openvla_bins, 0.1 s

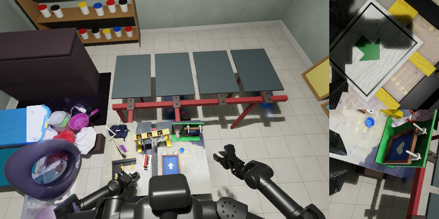R 361 304 1102, -18 -8 98, 94 -30 14, 29. L -245 564 1247, 3 49 87, 65 -67 36, 90. Camera 1351, -2 -48 -88

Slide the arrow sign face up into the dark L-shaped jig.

128 128 128 128 128 128 80 128 126 124 128 128 128 241
